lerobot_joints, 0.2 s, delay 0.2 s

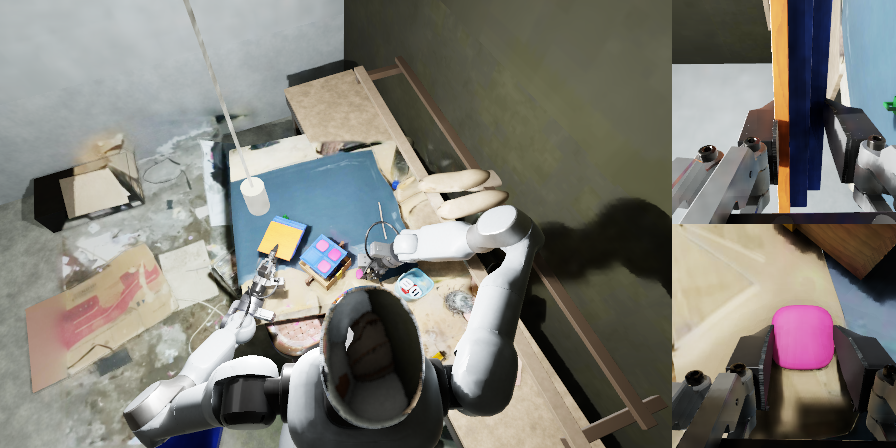R joints 30 63 -113 87 66 -5 -15, 454 -48 26, 8 45 -89, 100 -5 7, 38. L joints 67 -38 8 -89 48 3 -38, 506 247 147, 93 -37 5, 4 -2 -100, 27. Camera -86 40 1342, 50 0 -87, -3 -100 -2
{"right_j1.pos": 30.0, "right_j2.pos": 63.4, "right_j3.pos": -112.9, "right_j4.pos": 86.7, "right_j5.pos": 66.1, "right_j6.pos": -5.5, "right_j7.pos": -15.5, "right_grip.pos": 38, "left_j1.pos": 67.1, "left_j2.pos": -38.3, "left_j3.pos": 7.7, "left_j4.pos": -89.3, "left_j5.pos": 48.4, "left_j6.pos": 2.6, "left_j7.pos": -38.1, "left_grip.pos": 27}

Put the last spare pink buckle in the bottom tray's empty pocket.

{"right_j1.pos": 34.7, "right_j2.pos": 61.3, "right_j3.pos": -112.9, "right_j4.pos": 91.0, "right_j5.pos": 66.8, "right_j6.pos": -7.5, "right_j7.pos": -16.7, "right_grip.pos": 0, "left_j1.pos": 67.1, "left_j2.pos": -38.3, "left_j3.pos": 7.7, "left_j4.pos": -89.3, "left_j5.pos": 48.4, "left_j6.pos": 2.6, "left_j7.pos": -38.1, "left_grip.pos": 0}
